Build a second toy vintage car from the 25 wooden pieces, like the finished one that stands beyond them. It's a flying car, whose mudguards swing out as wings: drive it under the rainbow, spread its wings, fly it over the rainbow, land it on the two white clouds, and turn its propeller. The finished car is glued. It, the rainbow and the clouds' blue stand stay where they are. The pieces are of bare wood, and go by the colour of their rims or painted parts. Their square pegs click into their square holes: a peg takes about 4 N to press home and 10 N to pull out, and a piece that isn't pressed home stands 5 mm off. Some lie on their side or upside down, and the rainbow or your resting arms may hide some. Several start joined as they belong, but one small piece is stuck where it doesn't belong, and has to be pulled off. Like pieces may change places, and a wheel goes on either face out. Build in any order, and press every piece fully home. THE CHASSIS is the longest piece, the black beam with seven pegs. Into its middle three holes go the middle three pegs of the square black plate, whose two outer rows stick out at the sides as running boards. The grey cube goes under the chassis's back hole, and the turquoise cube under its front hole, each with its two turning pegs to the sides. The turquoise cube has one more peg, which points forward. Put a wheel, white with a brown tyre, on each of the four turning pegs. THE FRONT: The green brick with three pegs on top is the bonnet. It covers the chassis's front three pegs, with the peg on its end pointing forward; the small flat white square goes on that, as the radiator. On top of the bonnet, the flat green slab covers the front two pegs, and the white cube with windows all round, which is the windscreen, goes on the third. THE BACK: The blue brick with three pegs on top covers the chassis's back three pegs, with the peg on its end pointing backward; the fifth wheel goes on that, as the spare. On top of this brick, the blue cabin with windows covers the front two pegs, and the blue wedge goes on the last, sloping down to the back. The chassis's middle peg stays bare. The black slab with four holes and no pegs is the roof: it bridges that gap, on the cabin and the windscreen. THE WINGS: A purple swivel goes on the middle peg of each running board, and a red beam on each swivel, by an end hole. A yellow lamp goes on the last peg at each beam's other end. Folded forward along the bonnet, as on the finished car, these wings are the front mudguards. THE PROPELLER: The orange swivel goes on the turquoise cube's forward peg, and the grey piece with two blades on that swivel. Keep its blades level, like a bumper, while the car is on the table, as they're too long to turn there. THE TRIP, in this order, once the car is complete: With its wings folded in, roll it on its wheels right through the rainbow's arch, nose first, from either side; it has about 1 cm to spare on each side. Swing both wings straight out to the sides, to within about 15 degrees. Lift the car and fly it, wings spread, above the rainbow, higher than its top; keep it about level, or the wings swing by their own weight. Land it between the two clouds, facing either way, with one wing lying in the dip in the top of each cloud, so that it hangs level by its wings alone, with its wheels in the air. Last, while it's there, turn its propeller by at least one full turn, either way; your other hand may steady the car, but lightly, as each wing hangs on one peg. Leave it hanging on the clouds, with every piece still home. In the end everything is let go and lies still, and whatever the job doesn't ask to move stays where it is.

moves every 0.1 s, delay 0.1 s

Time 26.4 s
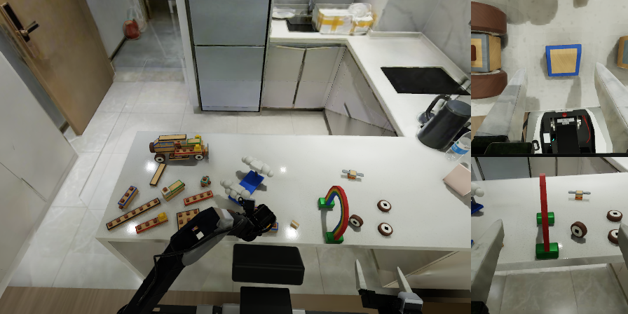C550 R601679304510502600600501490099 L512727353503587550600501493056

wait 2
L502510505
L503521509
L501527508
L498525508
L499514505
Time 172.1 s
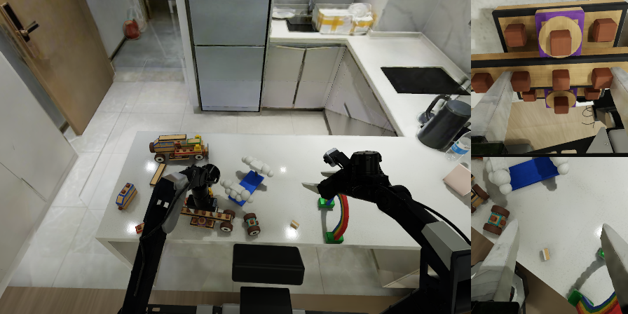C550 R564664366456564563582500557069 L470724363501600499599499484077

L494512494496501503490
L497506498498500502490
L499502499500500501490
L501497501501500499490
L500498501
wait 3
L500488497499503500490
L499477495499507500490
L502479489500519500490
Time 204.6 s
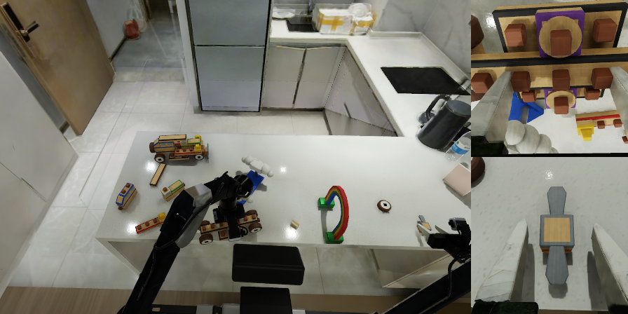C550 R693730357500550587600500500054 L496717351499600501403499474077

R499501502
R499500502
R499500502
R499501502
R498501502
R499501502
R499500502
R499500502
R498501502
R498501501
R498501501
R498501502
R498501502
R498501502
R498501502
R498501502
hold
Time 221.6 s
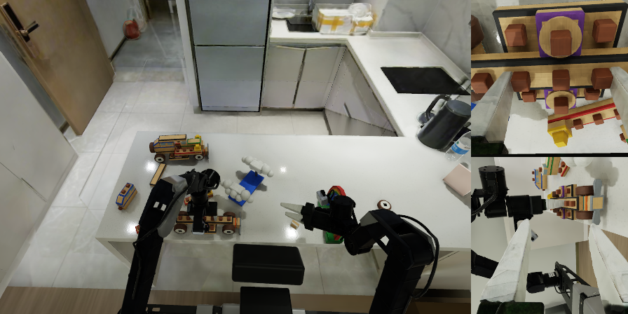C550 R543696355416530545530595493049 L471723358500600499400500500077

L499503499500500500509
L499502500500500501507
L498503499
L499503498
L499503498
L499491498
L499479497
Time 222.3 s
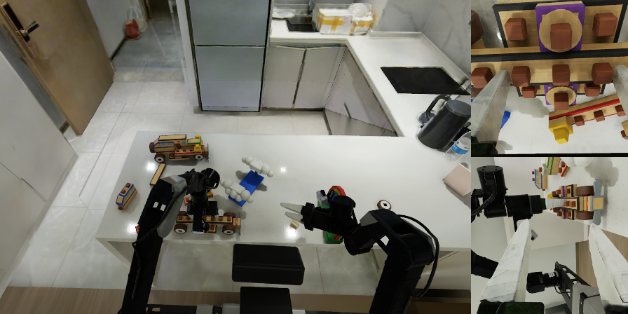C550 R543696355416530545530595493049 L471722358500600500400500501086

L496473506500489499500
L492473514501479497500
L484488523501471497500
L480500526501465496500
L477509526500463496500
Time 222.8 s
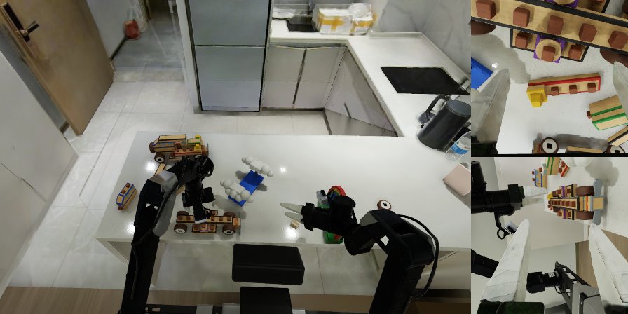C550 R543696355416530545530595493049 L467711365504600503406505467086

L477511525499463496500
L477511525500463495500
L476511523500464494500
L474511521499464494500
L473512521498463494500
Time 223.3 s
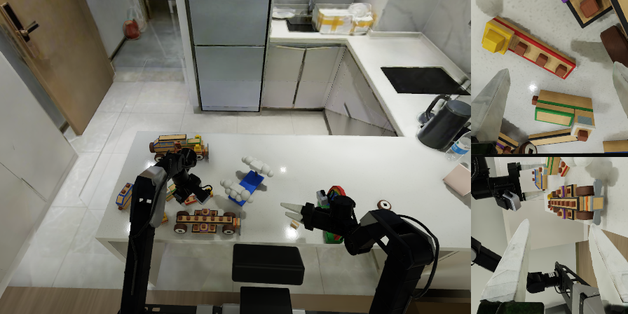C550 R543696355416530545530595493049 L458714376511599508443513419086

L473513519497463494500
L473514518497464494500
L473515516497464494500
L472515515496464493500
L473516513496466493500
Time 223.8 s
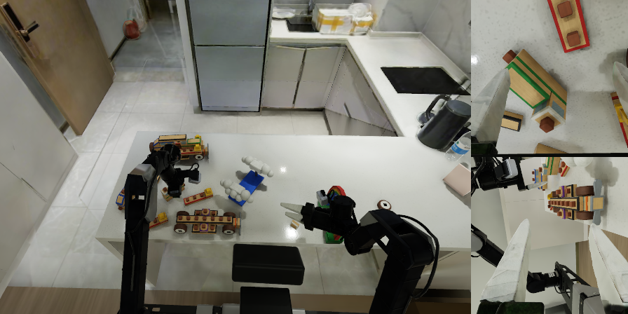C550 R543696355416530545530595493049 L444718387516598514516512402086

L473517512496467494500
L477516509496472494500
L480514507496476494500
L484512504497481496500
L488511502497486497500
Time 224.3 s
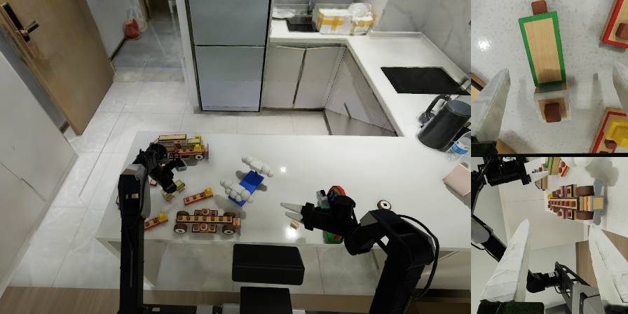C550 R543697355416530545530595493049 L433722393518597518564503423086

L495508501498493499500
L498508499
L500506498
L500506498
L500505498
L500505498
L500505498
L500505498
L500505498
L500505498
L500505498
L500506498
L500505498
L500505498
L500505498
L500505498
L500505498
L500506498
L501506498
L500506497
L500506497
L500505498
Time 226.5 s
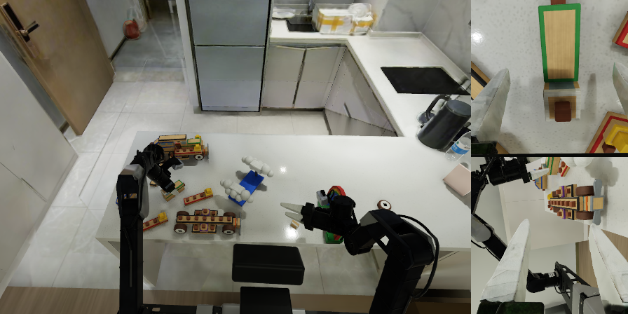C550 R543697355416530545530595493049 L431724394518596519571501429086

L500505498
L500505498
L500505498
L502518499498500500470
L504532501498500500470
L504538499497500500483
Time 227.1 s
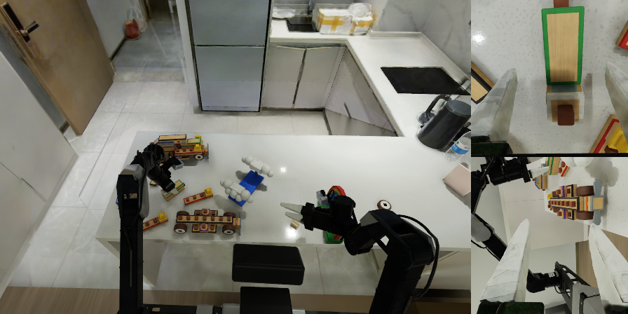C550 R543697355416530545530595493049 L431725395518596521571502429066

L505536498497500500500
L504521498
L503511497
L502507497
L502506497
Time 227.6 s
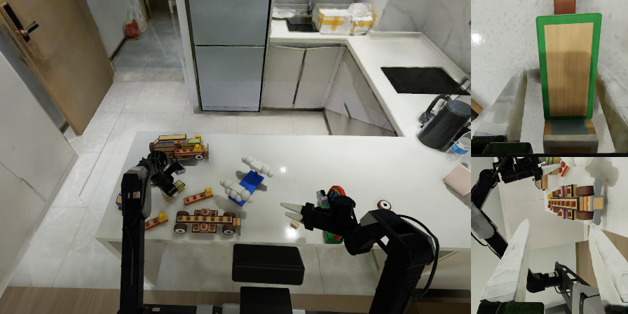C550 R543697355416530545530595493049 L431734396518596520571501430057

L502506497
L502506497
L502506497
L502506497
L502505497
L502505497498500500460
L502505498498500500460
L502505498498500500460
L501505499499500500470
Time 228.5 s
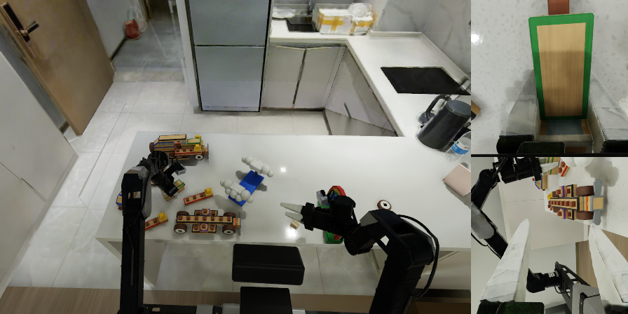C550 R543697355416530545530595493049 L432734395518596519571501430031

L500505499499500500470
L500505498499500500470
L501505498
L500505498
L500505498
L500505498
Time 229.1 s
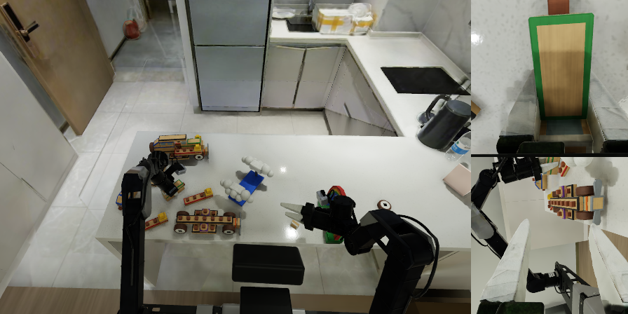C550 R543697355416530545530595493049 L432734395518596520571501430031

L500495499
L500486499
L500477499
L499470503
L498476504
L498486504
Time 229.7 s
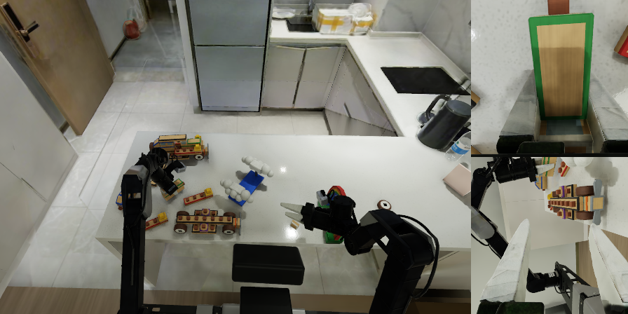C550 R543697355416530545530595493049 L432729394519597516571498430031

L498493502
L498495502
L498495502
L498496502
L498496501
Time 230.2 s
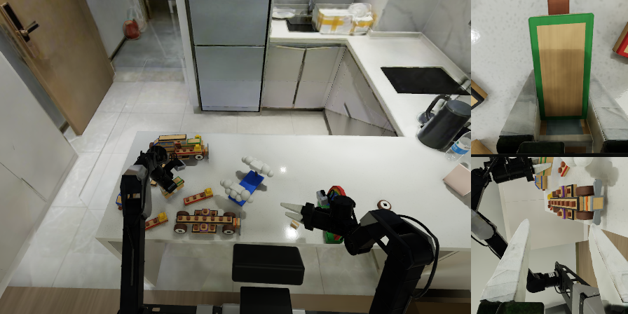C550 R543697355416530545530595493049 L432727394519597517571499430031

L498496501
L498496501
L498496501
L498496501
L498496502
L498495502
L498495502
L498495502
L498496502
L498496501
L498496501
L498495501
L498495502
L498495502
L498495502
L498495502
L498495502
L498495502
R502504501498501496506 L498495502
R504507501496503492506 L498495502
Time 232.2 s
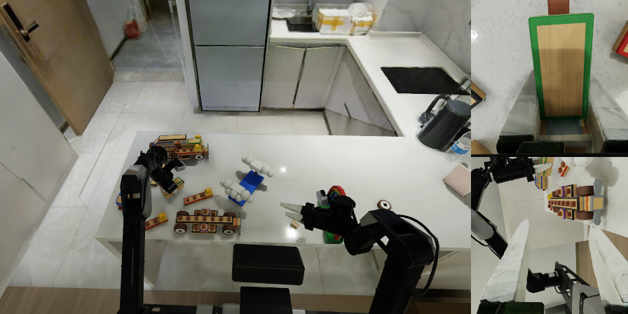C550 R543697355416530545530595493049 L432728394519597517571499430031

R507511502493506485500 L498495502
R508514502492507480500 L498495502
R509518501489508475500 L498495502
R511521502487510471500 L498495502
R511522501486510470500 L498495502
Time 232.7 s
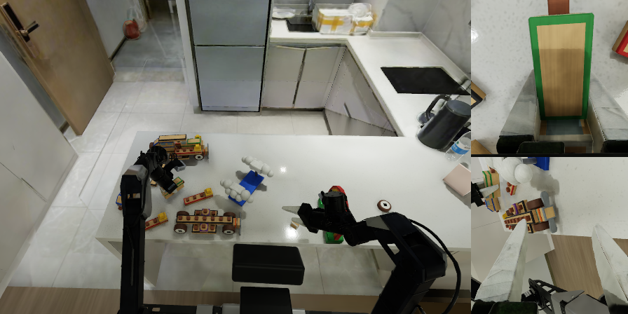C550 R549706356436561547555579473054 L432728394519597517571499430031

R510523501486510470500 L498495502
R510525502485510469500 L498495502
R509527501485509470500 L498496502
R506522502488508474500 L499497501
R505519502489507478500 L499497501
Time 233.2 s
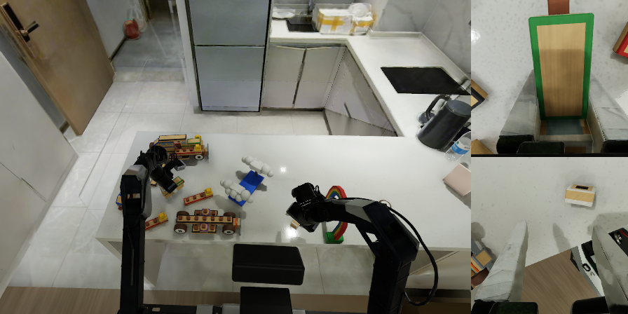C550 R558720356493595531577525441054 L432727395519597517571499430031

R503514502492504484500 L499497501
R502511503494503488500 L499497501
R500506502497502494500 L499498500
R498501502 L499498500
L499498500
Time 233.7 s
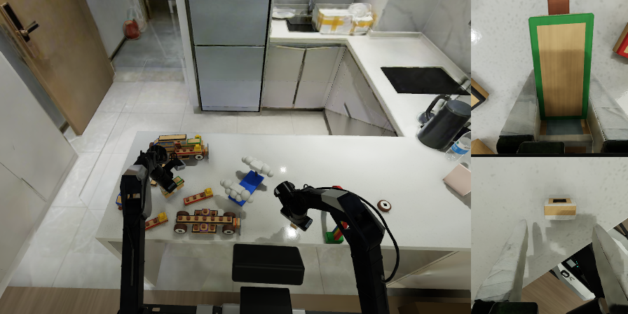C550 R560726356516597519575500434054 L432727395519597518571499430031

L499498500
L499498500
L499498501
L499497501
L498498500
L498498501
L499498501
L499498501
hold
L499499500
hold
L499498500
L499497501
L499497501
L499498501
L499498501
L499498501
L499498501
L498498500
L499498501
L499498501
L499498500
hold
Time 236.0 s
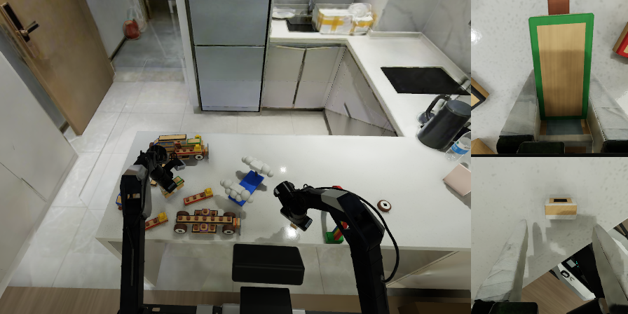C550 R560726356516597519575501434054 L432727395519597518571499430031

R503512502
R505523503500499499500 L499498500
R506528502 L499498500
R507528501 L499499501
R505517501 L499499501
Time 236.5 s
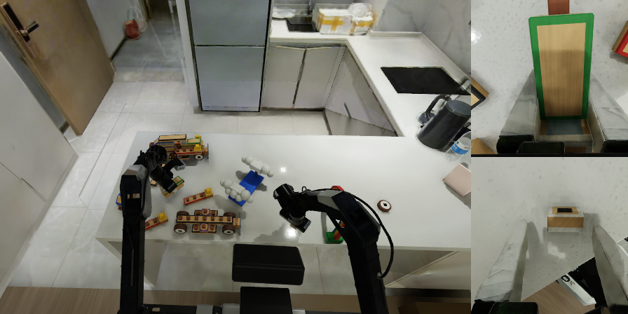C550 R560733358516596521576501435054 L432727395519597518571499430031

R504507500
R503503500
R503502500
R503502500
R502502500
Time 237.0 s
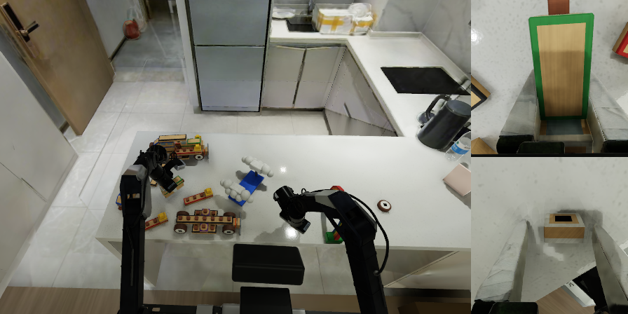C550 R561736357517597520576500435054 L432726395518597518571500430031

R502501501
R502501501
R502502500
R502502500
R502501501
R502501501
R502502500
R502502500
R502501500
R502501501
R502501501
R502502500
R502502500
R502501501
R502501501
R502502500
R502502500
R502502500
R502501501
R502502501500500500460
R502503500500500500460
R502503501500501500460
R503503500500501500470
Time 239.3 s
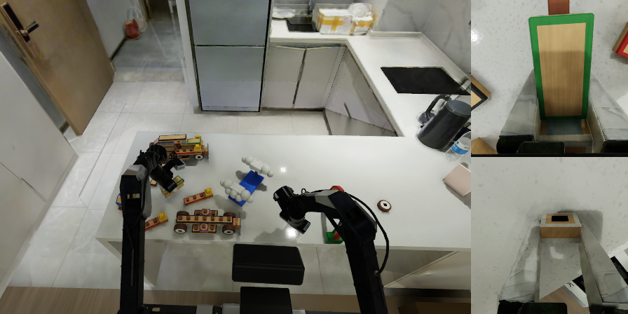C550 R561736358517597520576501435030 L432726395518597518571500430031

R503502500500500500470
R502502500500500500470
R502492500
R503483500
R502475502
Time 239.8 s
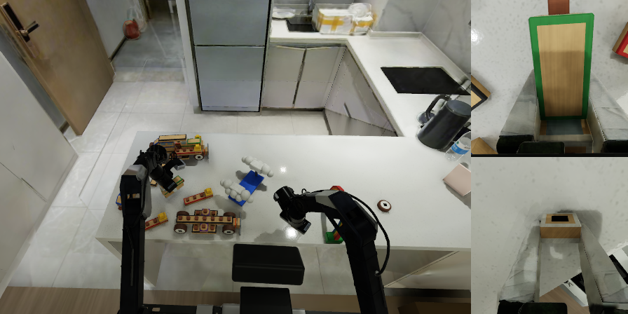C550 R561735357517597520576500435030 L432726395518597518571500430031

R500472503
R501483502
R501495502
R501501500
R501502499
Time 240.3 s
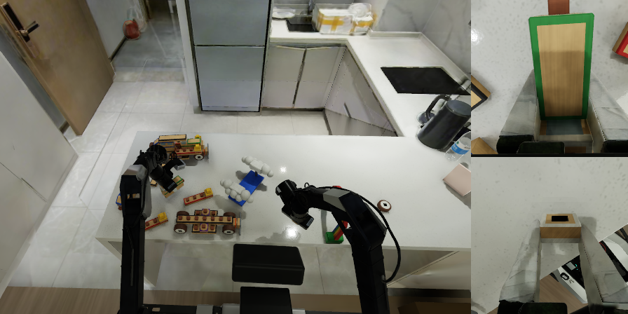C550 R561726358516596521576501435030 L432726395518597518571500430031

R501502500
R502502500
R502502500
R502502500
R501502500
R501502500
R501502500
R502503500
R502503500
R501502500
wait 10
R493492491499497505490 L513494498503507497490
R486485482498494509490 L527488497506514495490
R476471470497489514490 L546479492510522491490
R467464462497485518490 L559474489513528488490
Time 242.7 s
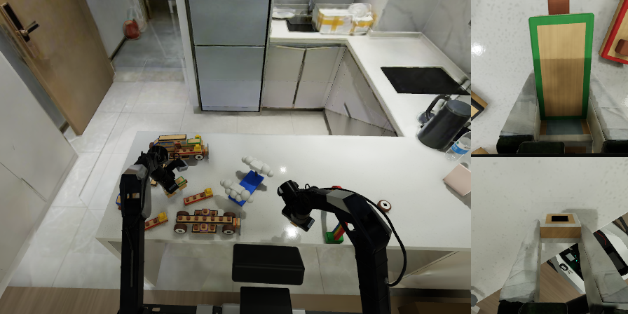C550 R559724355510598518577504437030 L436725394523596519565499424031

R464459456497484520490 L563473483514530487490
R465459453496484521490 L563475480514531487490
R470463458497486518490 L561477477514531487490
R474468463497487516490 L560478476514531487490
R479476470497489513490 L559479472514532487490
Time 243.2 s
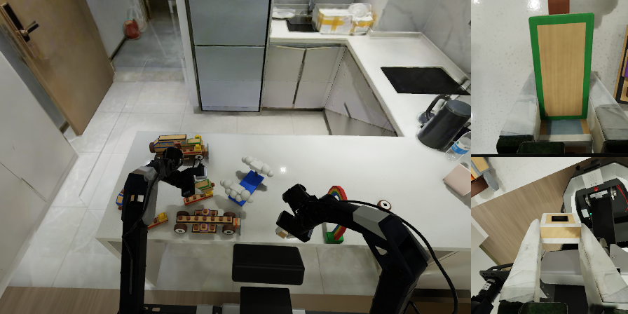C550 R540705334470595510585532459030 L469712385558579518512513402031

R484481476498492510490 L558480470514532487490
R487485480499493507490 L558482467514532487490
R487486482499494507490 L557483465514532487490
R487486482499494507490 L556484462514532487490
R488486482499494507490 L554486459513532487490
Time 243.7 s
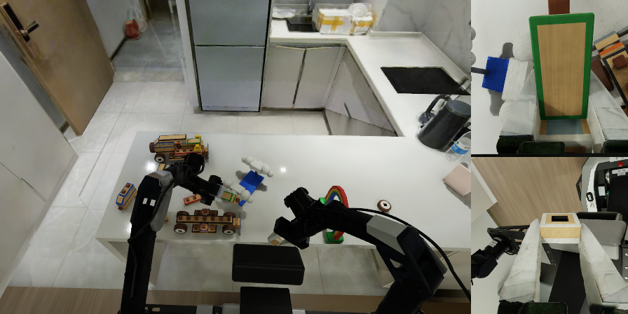C550 R532696324454589502584544469030 L497702368580560495463542417031

R484481479498492510490 L552488458513532487490
R480478476498490512490 L550491457512531487490
R485488492499493508490 L543493460510527489490
R492499510500497504490 L537494464508523491490
R497504512 L526496472506517493490
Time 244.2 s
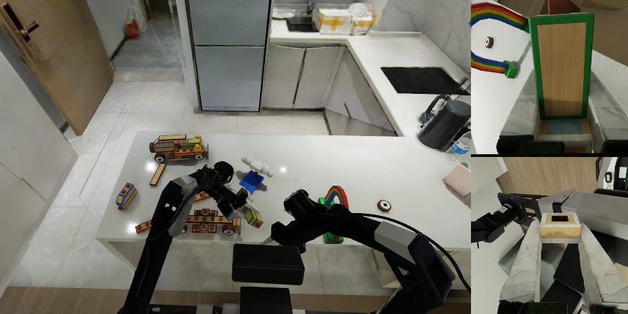C550 R525689317442581494580556477030 L520697347580547463441568456031

R499503505 L520497478505513495490
L510499488502506497490
R499498500 L504499496
R499498500
L500498500
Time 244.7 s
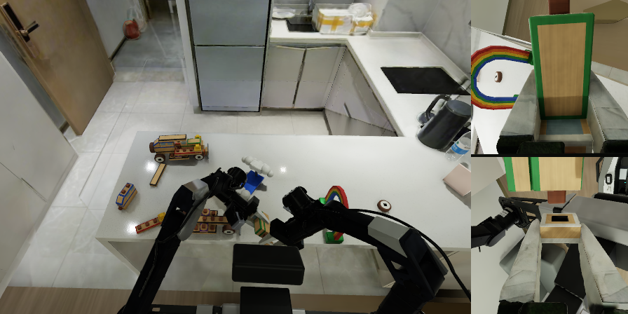C550 R525691319442581493580555477030 L526697340577544454439573469031

L500497500
L500497500
L500498500
L500498500
L500497500
L500497500
L500497500
L500498500
L500498500
L500497500
L500497500
L500498500
L500498500
L500498500
L500498500
L500498500
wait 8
R501499506
R501497512
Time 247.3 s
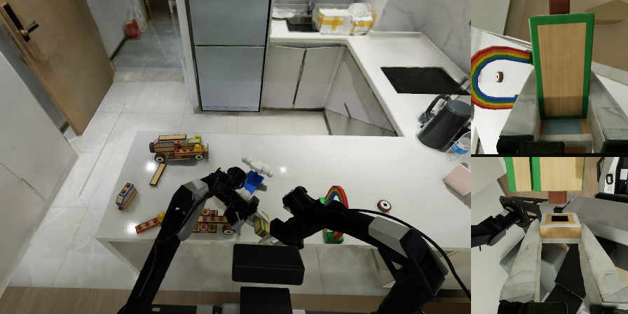C550 R524690320441581494580556477030 L526697340577544454440573469031

R502499511
R502503506
R501504501
R501503500
R501503500
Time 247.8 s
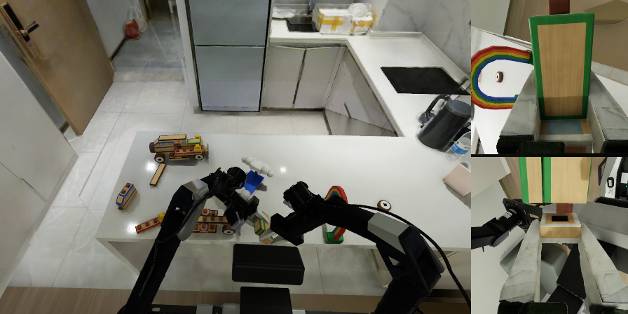C550 R525689323441580494579557478030 L526697340577544454440573469031

R501502500
R501502500
R501502500
R501503500
R501503500
R501502500
R501502500
R501502500
R501502500
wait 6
R500501501
R500501503
R500502503
R500502502
R500502501
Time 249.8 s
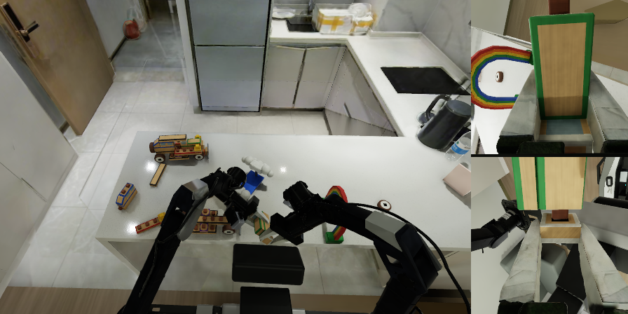C550 R525690323441581493580556477030 L526697340577544454440573469031

R500503501
R500503502
R500503503
R500503503
R501504503
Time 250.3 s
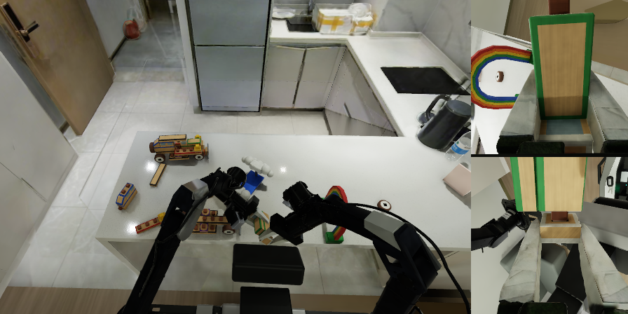C550 R525691324441580493579557477030 L526697340577544454440574469031

R501501501
R500498499
R500498499
hold
hold
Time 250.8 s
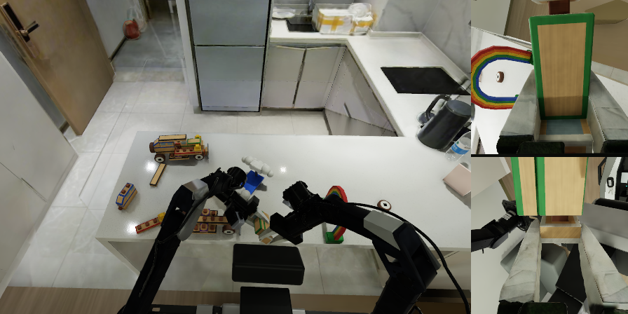C550 R525691324441580493579557477030 L526696340577543454440574469031

hold
R501501506501501499490 L501499497499501500490
R501503512502501499490 L501497495
R501504517503502499490 L502495491498502500490
R502505523505504499490 L504492486497503499490
R502504524506505499490 L505490483496504498490
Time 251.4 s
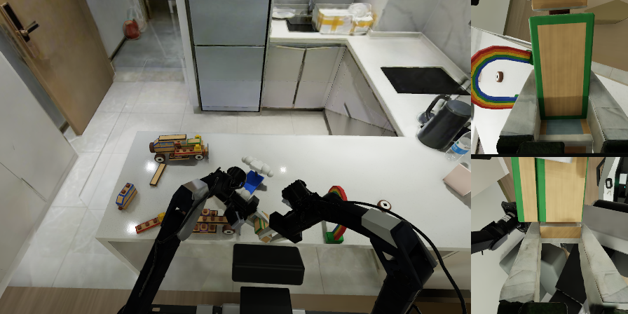C550 R525691325441581493580556478030 L526696340577544454440573469031

R503503526507506499490 L506489481495505498490
R503504525507505499490 L506489481495505498490
R503504524506505499490 L507489481495504498490
R503503516504503499490 L505493487497503498490
R503502507501502500490 L503497494499501499490
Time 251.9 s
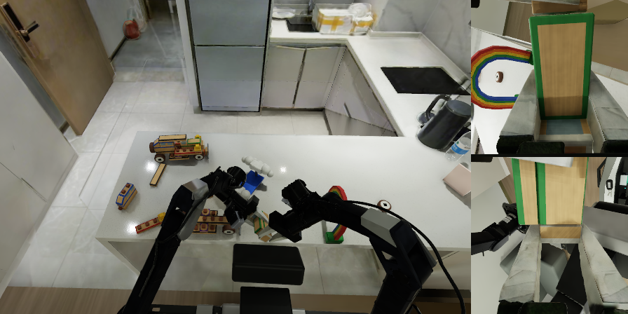C550 R524692326441581494580556477030 L526696340577544453439573469031

R503501502500501500490 L502499498500500500490
R502500497499500500490 L500501501
R502499498
R502500499
R502500499
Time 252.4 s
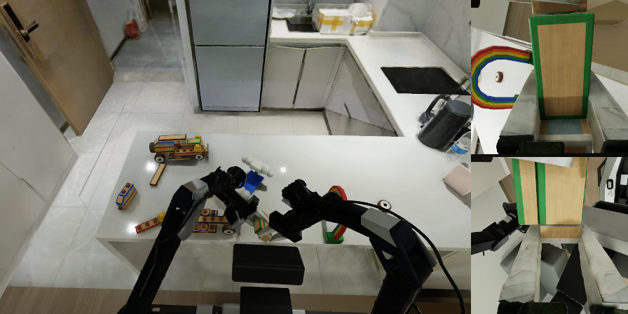C550 R524692326441580494579556477030 L526696340577544453439573469031

R502500499
R502500499
R502500499
R502500499
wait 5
R501501500500500500520
R501500500500500500520
R500500500500500500516
R497499501
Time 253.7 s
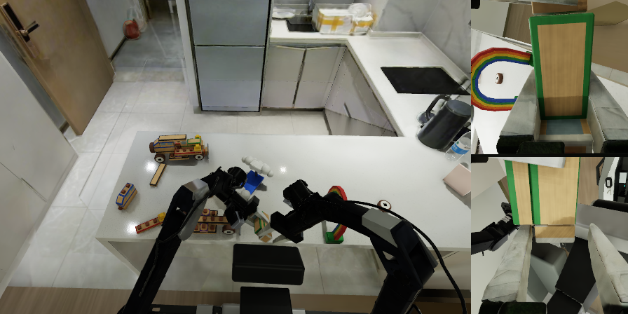C550 R526692325442581493580556476048 L526696339577544453439573469031

R497499501
R497499500
R497499501
R504488502
R512478503
R513472506
R511474506
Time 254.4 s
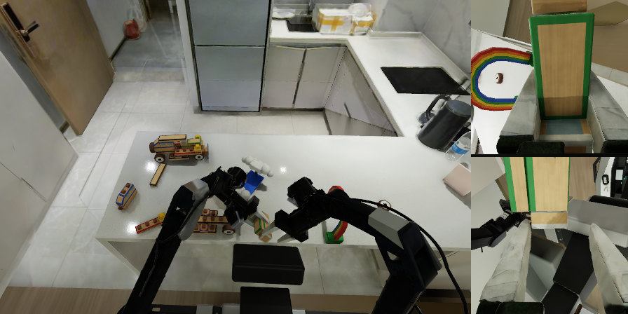C550 R529689325443582492580554476049 L526696339577543453439573469031

R504485504 L494502503499494505490
R498494503 L488504506497488509490
R496498501 L478504508495481513490
R496498501 L472505510493477517490
R496498501 L468506510492475519490
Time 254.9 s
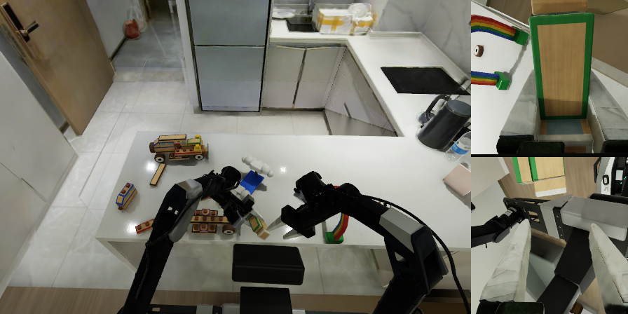C550 R532683326442581493580555476049 L521699343577553465437559450031

R496499501 L467507511492473520490
R496499501 L467507511492473521490
R496499501 L468507511492473520490
R496499501 L468507512492474520490
R496498501 L467507511491474521490
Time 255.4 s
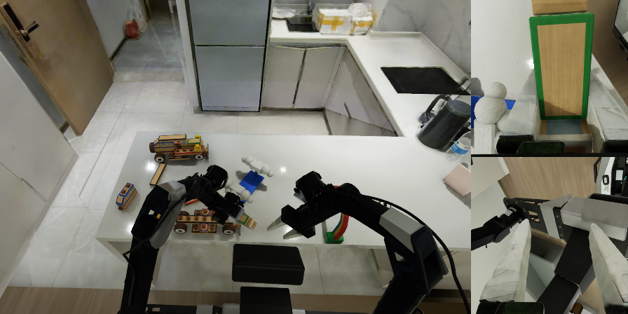C550 R532683326442581493580555476049 L504704350562578491454526415031

R497498501 L468507511491474521490
R498499501 L470506512492475520490
R498499501 L475506511493478517490
R498499501 L478507509494482514490
R498499500 L487513506496490508490
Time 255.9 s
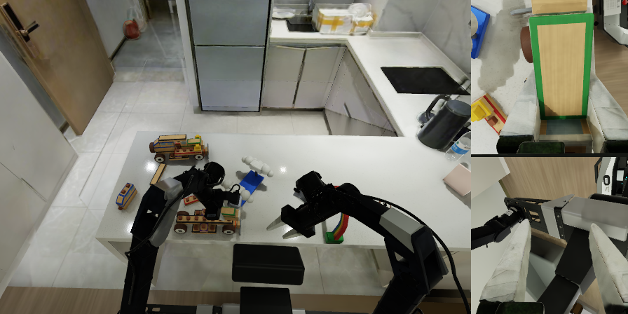C550 R532683326442581494580556476049 L489708355533595500492503400031

R498499500 L494518504498496504490
L498514502
L499506500
hold
hold
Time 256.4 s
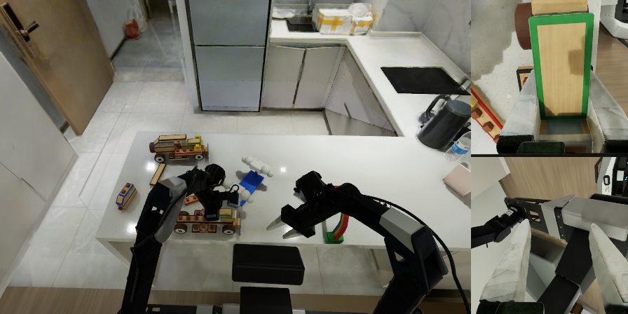C550 R532683326442581494580556476049 L486714356527596498498498400031

hold
hold
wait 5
L502505501500500499490
L504510502
L502510500
